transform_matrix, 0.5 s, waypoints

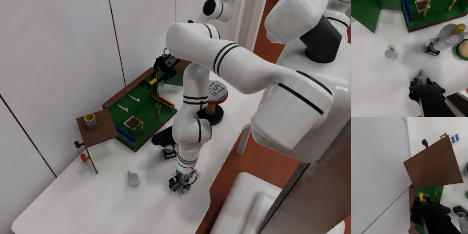R 473 -45 183, 51 29 -81, -86 9 -51, 26. L 217 213 17, 12 -2 -99, -38 -92 -2, 44. Camera 6 583 849, 34 -56 -76, -85 -53 0
right matrix: 0.078 -0.857 0.509 0.473 -0.952 0.088 0.293 -0.045 -0.296 -0.508 -0.809 0.183; gripper: 0.026
left matrix: 0.916 -0.382 0.123 0.217 -0.382 -0.924 -0.024 0.213 0.123 -0.025 -0.992 0.017; gripper: 0.044

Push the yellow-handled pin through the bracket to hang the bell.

right matrix: 0.077 -0.857 0.509 0.473 -0.952 0.088 0.293 -0.045 -0.296 -0.507 -0.810 0.183
left matrix: 0.922 -0.383 -0.058 0.217 -0.385 -0.923 -0.023 0.213 -0.045 0.043 -0.998 0.049; gripper: 0.042
